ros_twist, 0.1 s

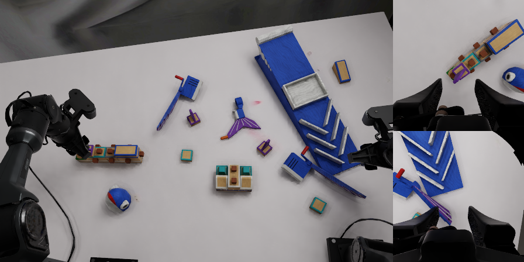R 203 -355 140, 16 -3 -99, -1 -100 3, 48. L 337 358 131, 12 6 -99, -75 -65 -13, 52. Camera -4 -1 843, 42 6 -91, -8 -99 -10

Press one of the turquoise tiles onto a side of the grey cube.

right_twist: {linear: {x: 0.000, y: 0.000, z: 0.000}, angular: {x: 0.00, y: 0.00, z: 0.00}}
right_gripper: {position: 0.048}
left_twist: {linear: {x: 0.001, y: 0.016, z: -0.026}, angular: {x: 0.00, y: 0.09, z: -0.67}}
left_gripper: {position: 0.053}
